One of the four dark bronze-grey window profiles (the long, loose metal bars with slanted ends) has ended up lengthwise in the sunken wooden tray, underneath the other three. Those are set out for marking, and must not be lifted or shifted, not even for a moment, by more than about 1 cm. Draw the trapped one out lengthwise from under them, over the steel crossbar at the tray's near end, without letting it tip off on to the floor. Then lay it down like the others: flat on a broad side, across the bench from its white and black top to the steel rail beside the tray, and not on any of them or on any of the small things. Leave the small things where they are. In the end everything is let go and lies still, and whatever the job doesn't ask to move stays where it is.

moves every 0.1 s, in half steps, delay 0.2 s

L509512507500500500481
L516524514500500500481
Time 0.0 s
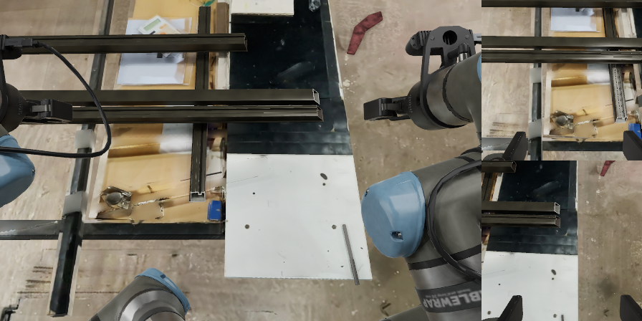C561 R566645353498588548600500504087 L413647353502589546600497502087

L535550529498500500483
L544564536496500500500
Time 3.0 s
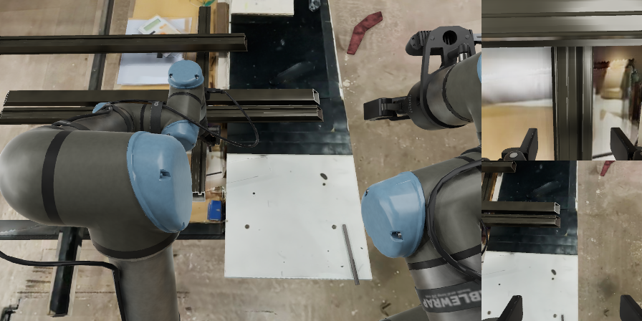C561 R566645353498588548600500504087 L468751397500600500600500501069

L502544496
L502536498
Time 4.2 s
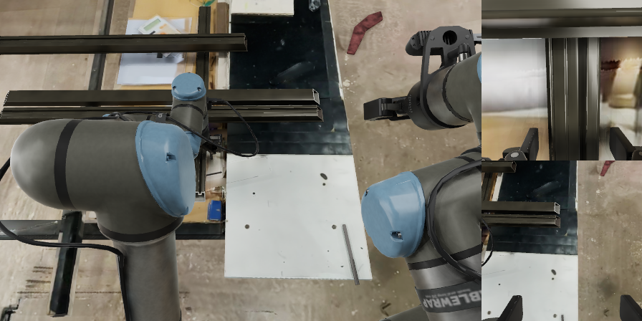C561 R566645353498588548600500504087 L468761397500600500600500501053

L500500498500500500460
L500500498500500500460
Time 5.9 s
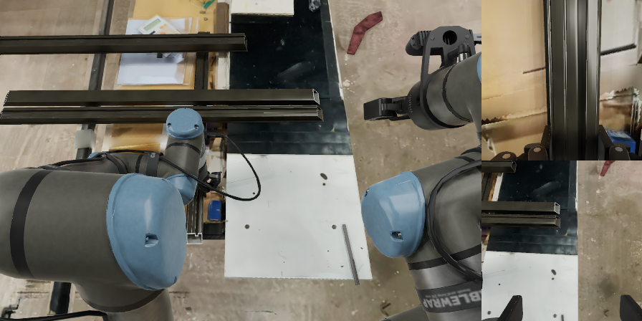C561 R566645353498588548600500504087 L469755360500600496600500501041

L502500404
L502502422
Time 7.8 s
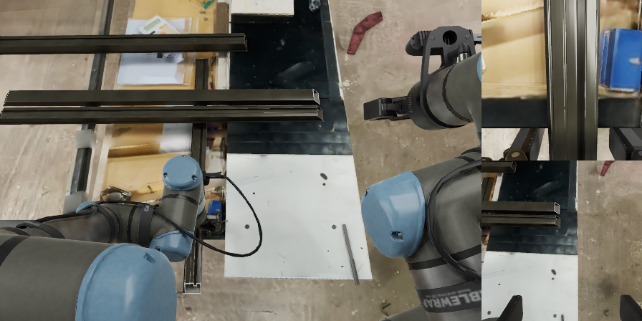C561 R566645353498588548600500504087 L469755340500600497600500501067

L497506633
L498506643
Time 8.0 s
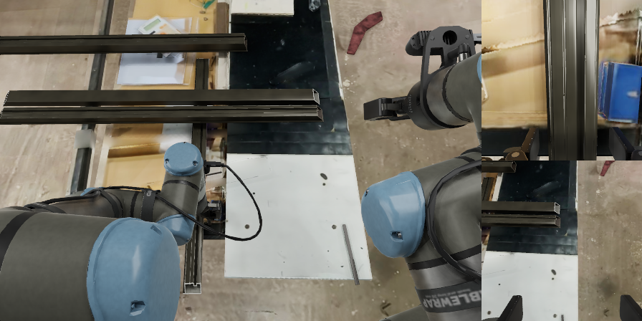C561 R566645353498588548600500504087 L469756350500600497600500501067

L496508641
L497508635
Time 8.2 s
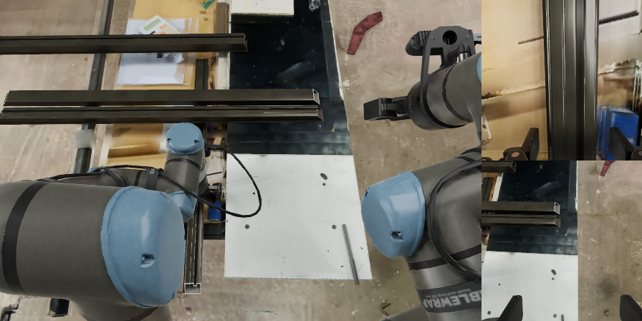C561 R566645353498588548600500504087 L469756363500600497600500501067

L496508628
L498506609
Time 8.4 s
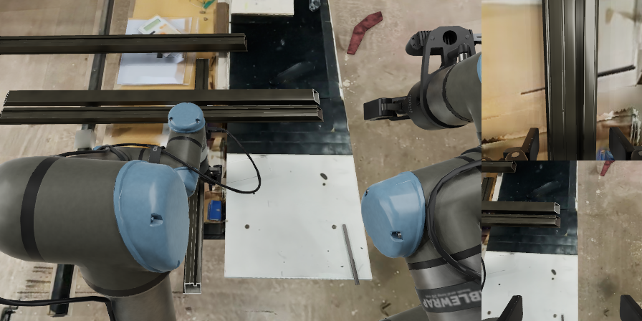C561 R566645353498588548600500504087 L469757376500600497600500501067

L498506593
L498504562
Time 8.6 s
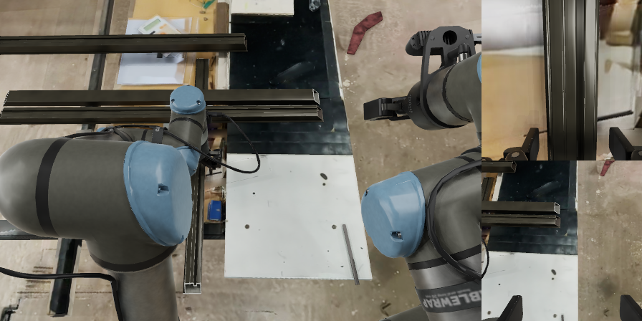C561 R566645353498588548600500504087 L469757387500600497600500501067

L498504546
L498504520
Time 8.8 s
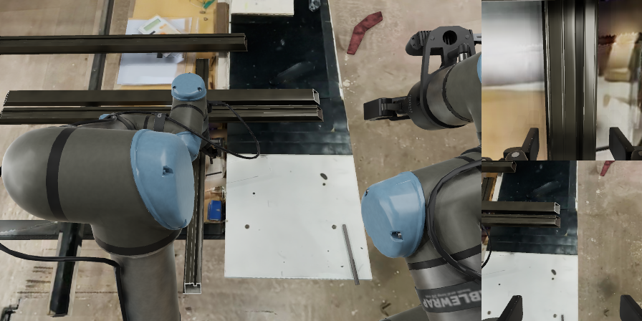C561 R566645353498588548600500504087 L469757394500600497600500501067

L499504510
hold
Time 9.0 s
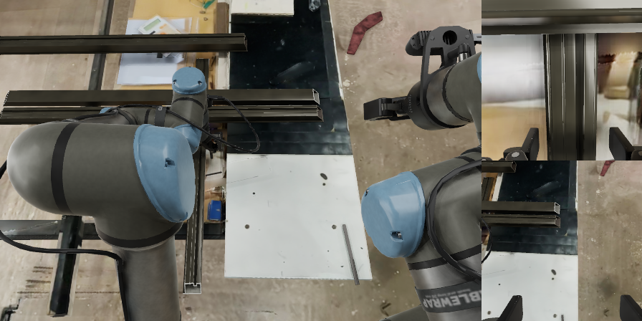C561 R566645353498588548600500504087 L469757397500600497600500501067

hold
hold
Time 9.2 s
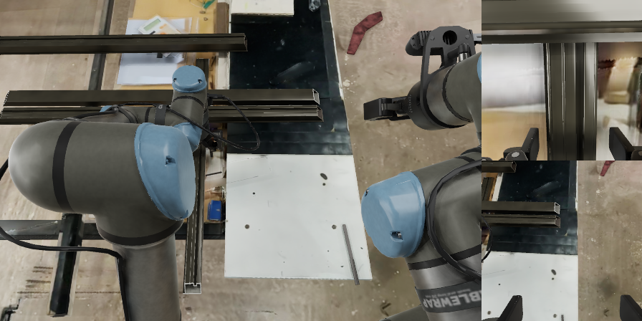C561 R566645353498588548600500504087 L469758397500600496600500501067

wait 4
L498500500502500500460
L498500498502500500460
L500500498500500500460
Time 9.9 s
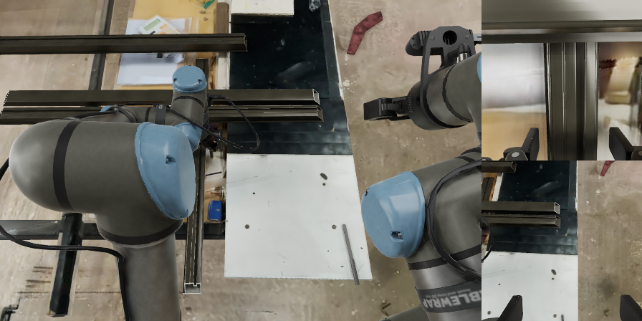C561 R566645353498588548600500504087 L469758397500600496600500501066

L500496498500500498460
L502496500500500498460
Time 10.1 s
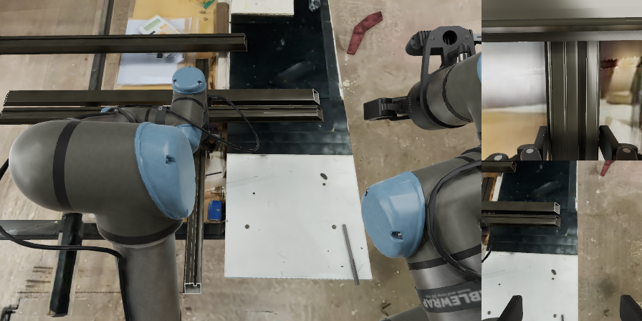C561 R566645353498588548600500504087 L468758396500600497600500501041

L500498500502500500460
L502500500500500500460
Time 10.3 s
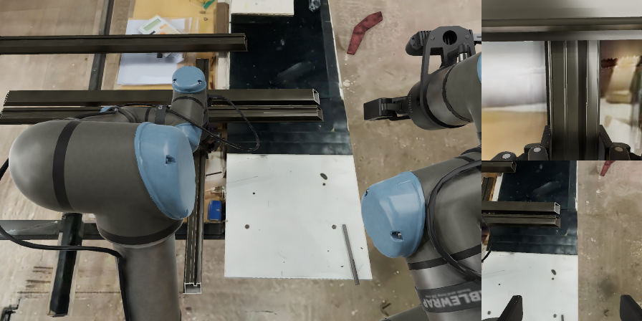C561 R566645353498588548600500504087 L468758396500600497600500501041

hold
L501490492
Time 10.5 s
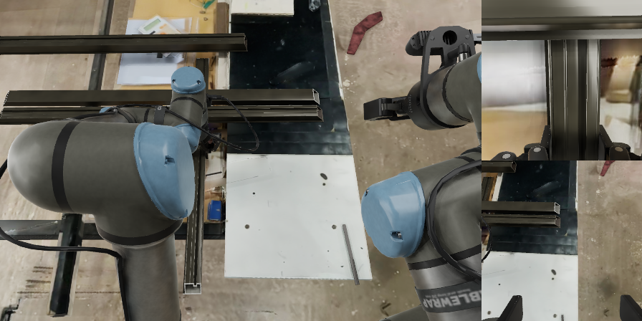C561 R566645353498588548600500504087 L468758396500600497600500501041

L500482486
L499478464
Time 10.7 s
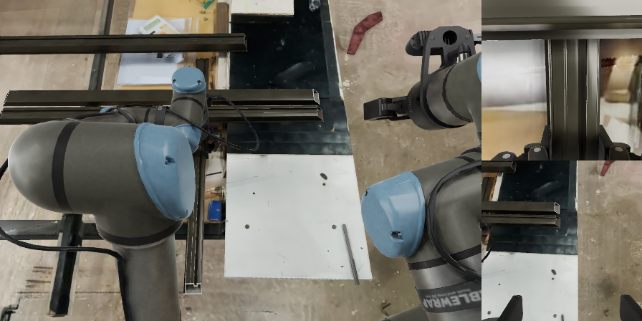C561 R566645353498588548600500504087 L469758396500600497600500501041

L501484448
L502490424
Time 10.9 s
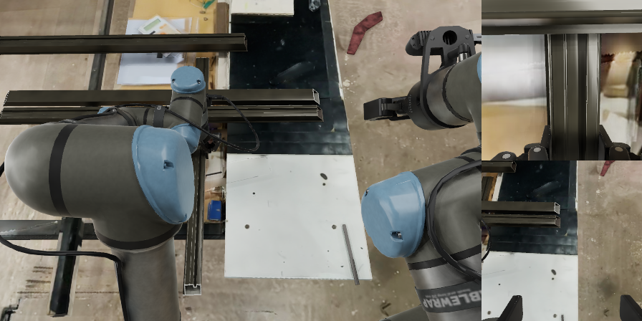C561 R566645353498588548600500504087 L468755394500600497600500501041

L503494416
L503496400
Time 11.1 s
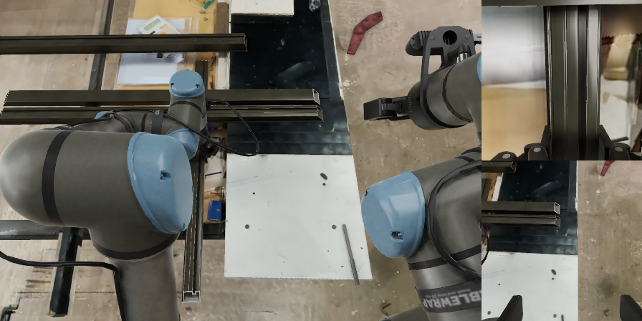C561 R566645353498588548600500504087 L468754388500600497600500501041

L501496395
L502496391
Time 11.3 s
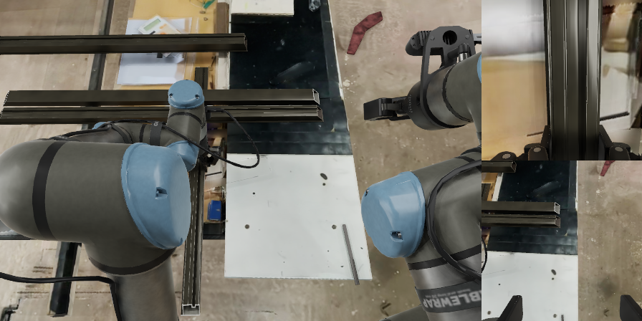C561 R566645353498588548600500504087 L468754379500600497600500501041

L501496393
L504496392
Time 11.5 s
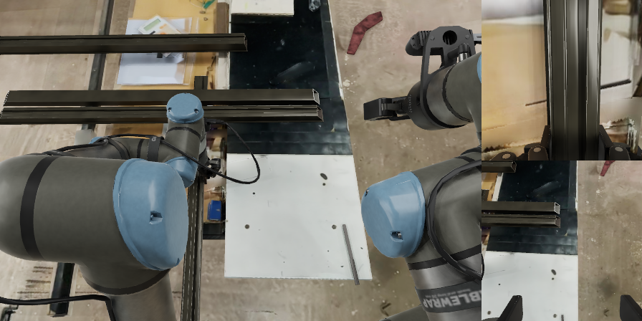C561 R566645353498588548600500504087 L468754369500600497600500501041

L502496391
L502496391
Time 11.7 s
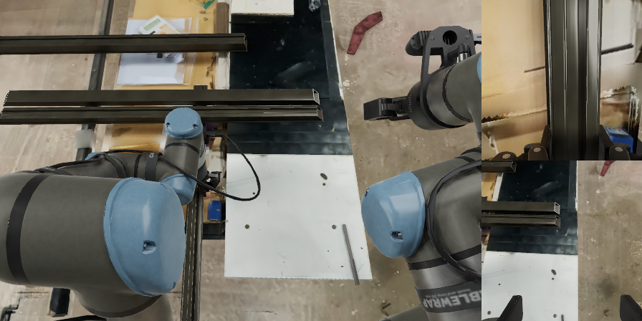C561 R566645353498588548600500504087 L469753360500600497600500501041

L502496391
L504496392
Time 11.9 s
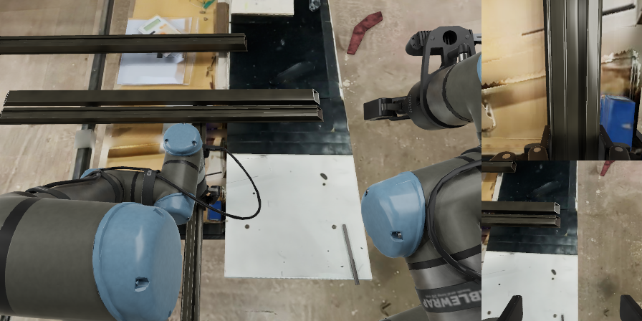C561 R566645353498588548600500504087 L468753350500600497600500501041

L504496392
L501496393
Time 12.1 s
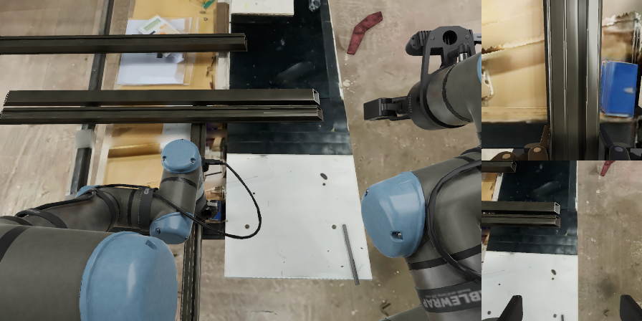C561 R566645353498588548600500504087 L469752340500600497600500501041

L501498393
L502498407
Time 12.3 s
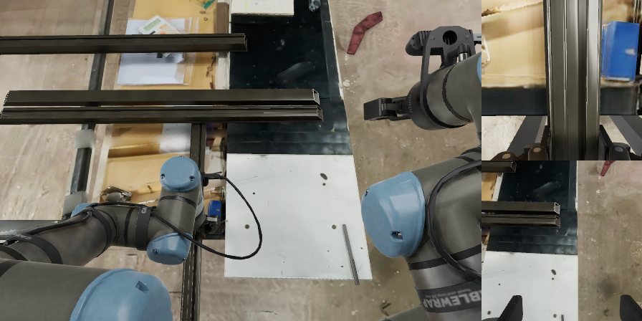C561 R566645353498588548600500504087 L469752330500600497600500501041

L502498418
L502498440
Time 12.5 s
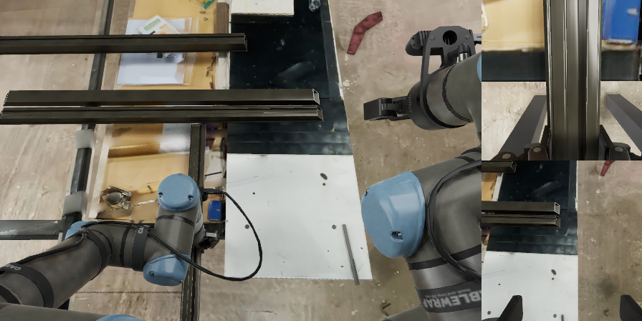C561 R566645353498588548600500504087 L469752321500600497600500501041

L500500450
L501502474
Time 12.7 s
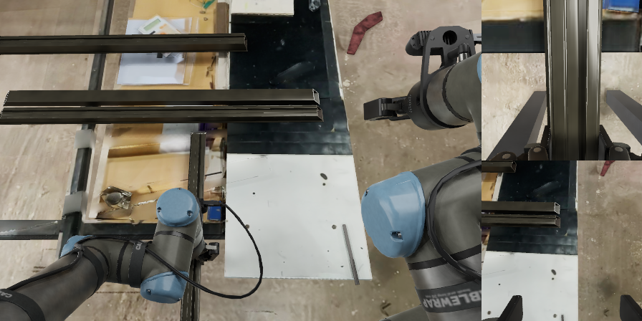C561 R566645353498588548600500504087 L469751315500600497600500501041

L500502486
hold
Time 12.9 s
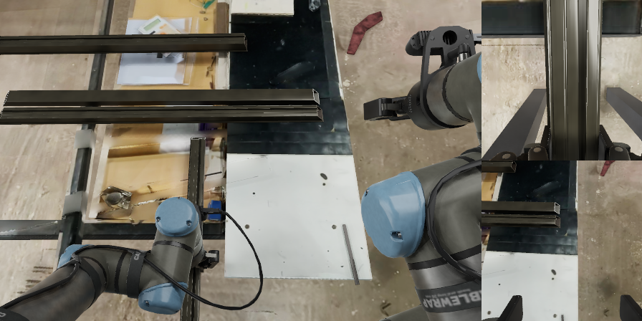C561 R566645353498588548600500504087 L469751312500600497600500501041

hold
hold
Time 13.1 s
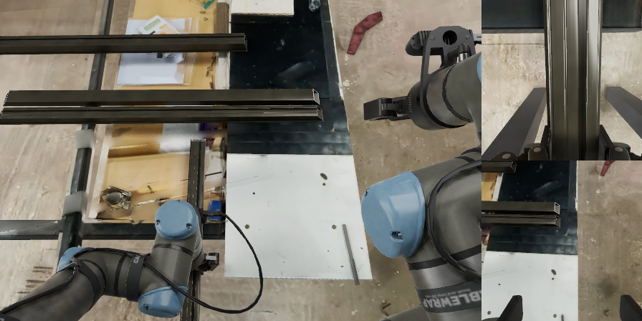C561 R566645353498588548600500504087 L469751312500600497600500501041

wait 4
L500488500500496500490
L500474500502490500490
L502454502504482500490
L501442504506478501490
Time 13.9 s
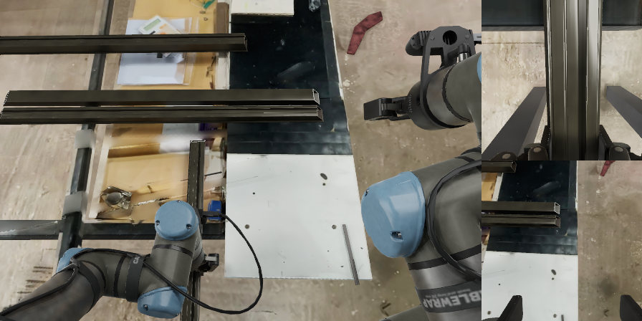C561 R566645353498588548600500504087 L469750311500600497600500503041

L496428518508474501490
L488420531508470501490
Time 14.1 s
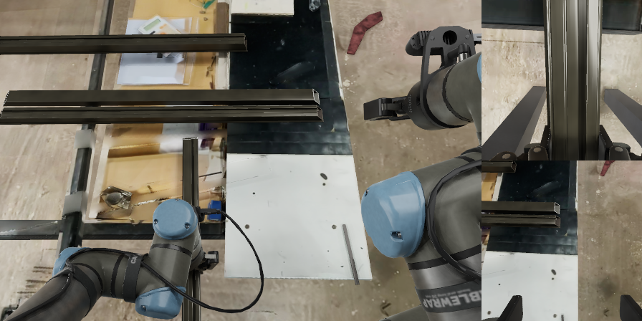C561 R566645353498588548600500504087 L469745312500600498599500510041

L469428569508468503490
L456440597506470503490
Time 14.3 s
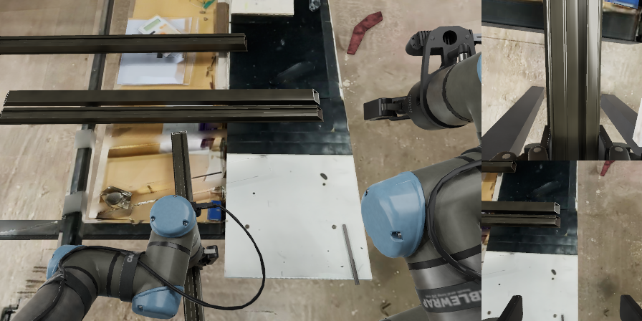C561 R566645353498588548600500504087 L468738314500600501598500519041

L442468628504478502490
L439486635500484500490
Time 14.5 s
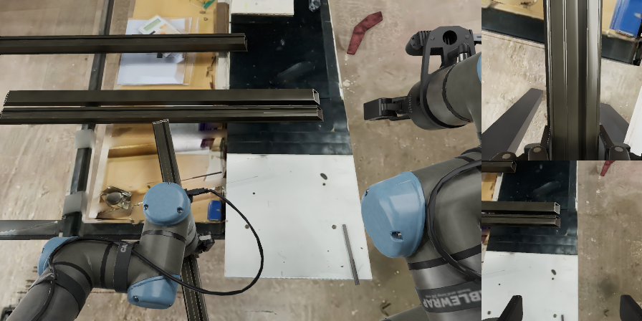C561 R566645353498588548600500504087 L465732322499600503596500528041

L436500643498482500490
L436498643498476498490
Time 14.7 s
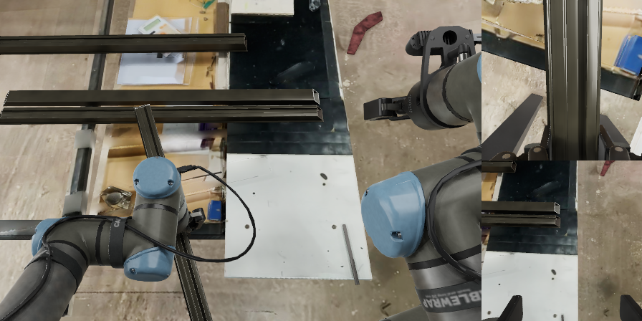C561 R566645353498588548600500504087 L459731334499600503594500534041

L438500641498464498490
L438500637498456498490
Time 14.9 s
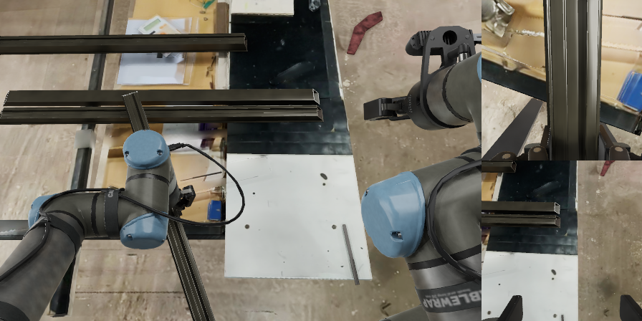C561 R566645353498588548600500504087 L453731347499600502592500540041

L446500622498448500490
L452498607498448500490
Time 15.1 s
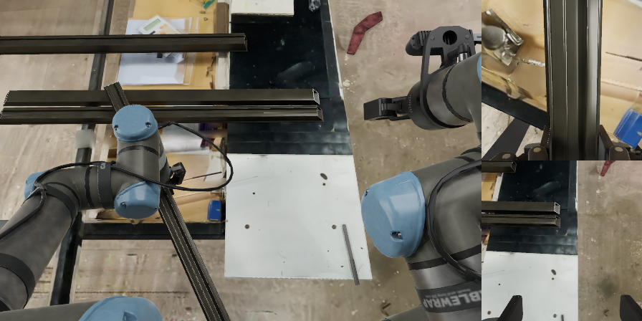C561 R566645353498588548600500504087 L448731360500600501585500552041

L463500582498448500490
L467500570498448498490
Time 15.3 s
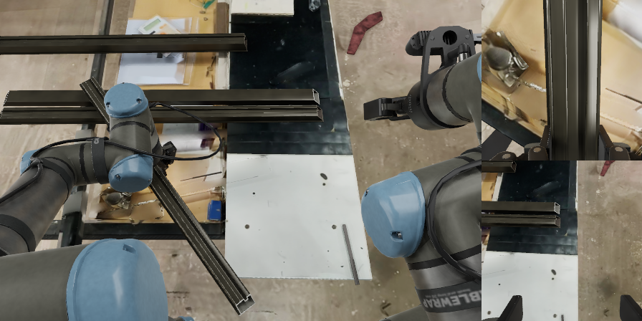C561 R566645353498588548600500504087 L443731370499600501575500566041

L478504548500446498490
L483506536500446500490
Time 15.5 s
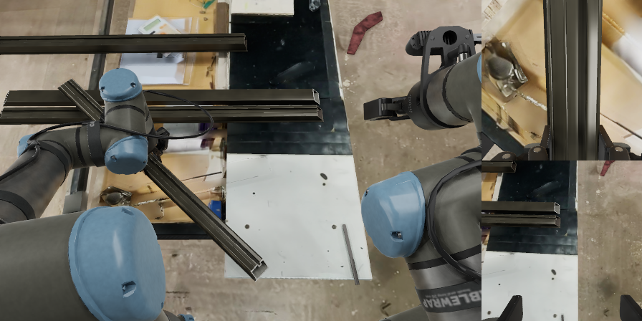C561 R566645353498588548600500504087 L440731376500600500564500577041

L494514515500448500490
L497520510500448500490
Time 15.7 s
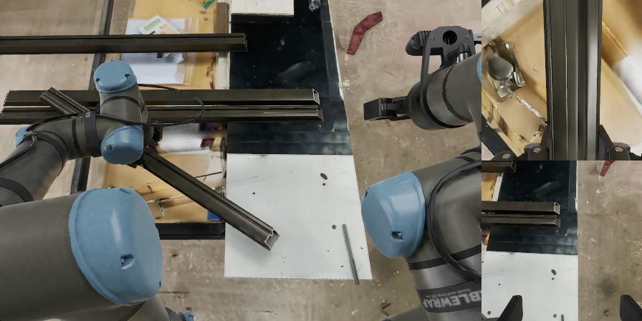C561 R566645353498588548600500504087 L439731379500600500549500587041

L500528502500452500490
L500532500500456500490
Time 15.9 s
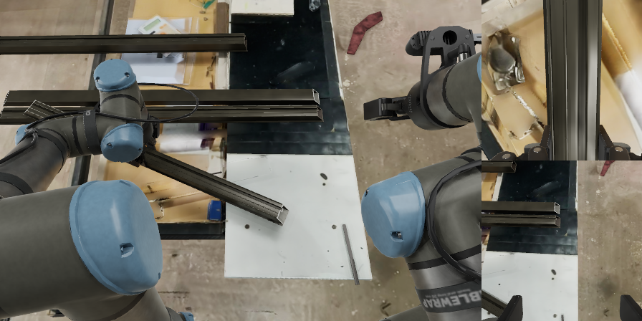C561 R566645353498588548600500504087 L438733381500600500535500594041

L500532500500464500490
L500532500500468500490
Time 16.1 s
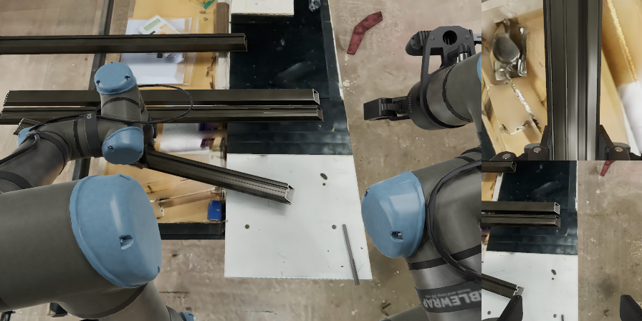C561 R566645353498588548600500504087 L438736381500600500521500598041

L500534500500474500490
L500534500500478500490
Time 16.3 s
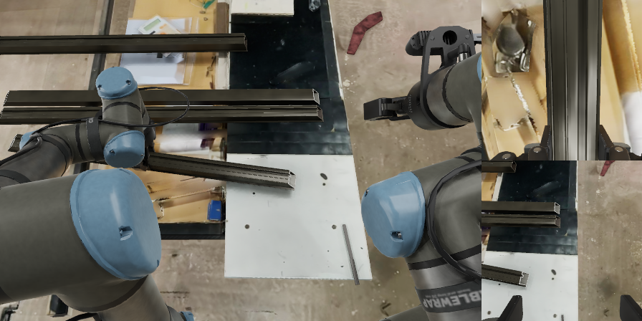C561 R566645353498588548600500504087 L438738381500600500510500599041

L500532500500486500490
L500528500500492500490
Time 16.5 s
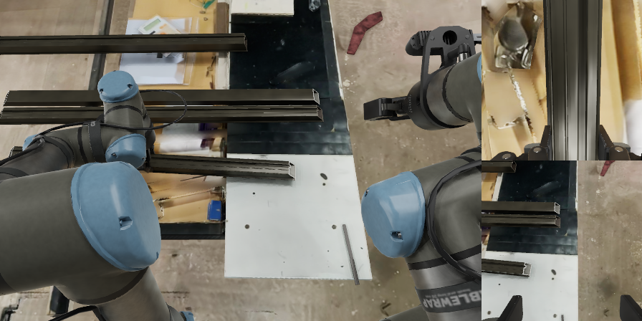C561 R566645353498588548600500504087 L438741381500600500503500600041

L500520498
L500514500
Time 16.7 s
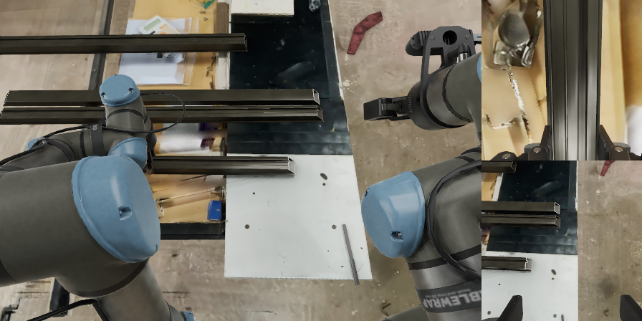C561 R566645353498588548600500504087 L438744381500600500500500600041

L500506500
L500504500
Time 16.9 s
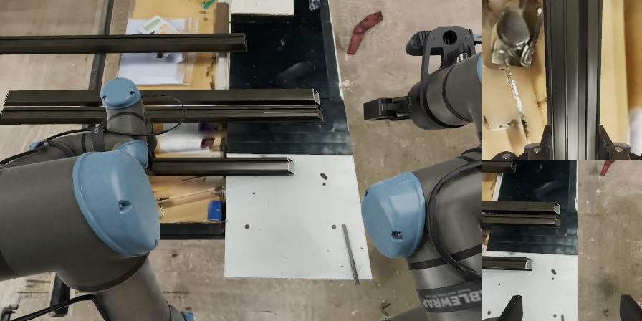C561 R566645353498588548600500504087 L438745381500600501500499600041

hold
hold
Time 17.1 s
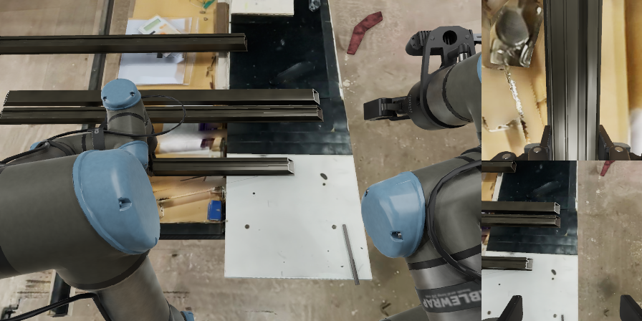C561 R566645353498588548600500504087 L438746381500600500500500600041

L500500500500500500539
L500500500500500500539
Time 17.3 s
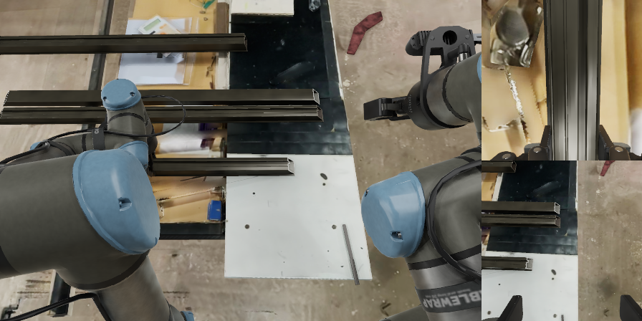C561 R566645353498588548600500504087 L438746381500600500500500600041

L498500500500500500539
L498500500500500500531
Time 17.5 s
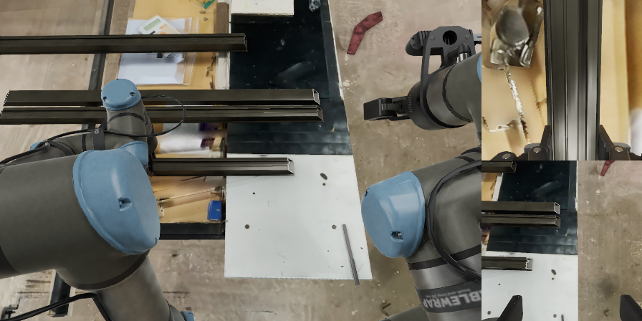C561 R566645353498588548600500504087 L438746381500600500500500600049

L498484500498500500519
L500468500498500500507
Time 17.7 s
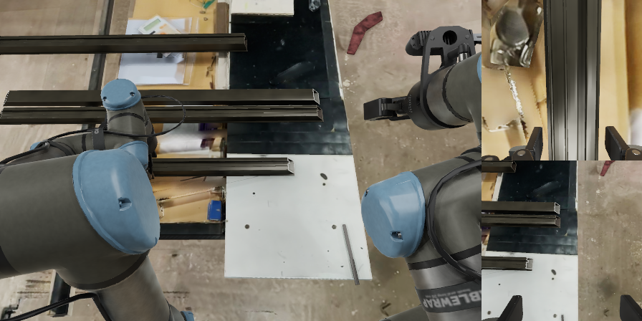C561 R566645353498588548600500504087 L438746381500600500500500600072

L500434498
L500414496
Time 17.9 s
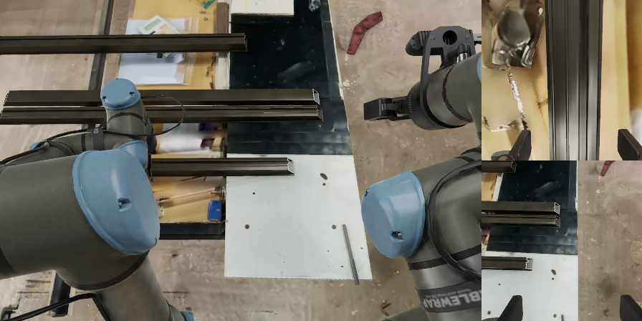C561 R566645353498588548600500504087 L438744380500600499500501600080

L500388486
L499376478
